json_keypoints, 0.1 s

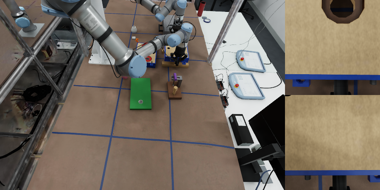R 655 -183 120, -1 0 -100, 100 -1 -1, 22. L 659 175 121, -1 0 -100, -100 1 1, 22. Camera 421 -1147 986, -3 58 -82, 100 6 1
{"right": {"points": [655.2, -183.0, 239.9, 633.5, -182.6, 120.0, 675.6, -183.1, 119.8]}, "left": {"points": [659.3, 175.6, 240.6, 637.5, 175.7, 120.8, 679.5, 175.2, 120.5]}}

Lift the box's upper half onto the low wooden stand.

{"right": {"points": [663.0, -183.4, 225.1, 652.7, -183.0, 105.2, 672.7, -183.3, 105.1]}, "left": {"points": [666.8, 175.4, 224.3, 656.5, 175.4, 104.3, 676.6, 175.1, 104.3]}}
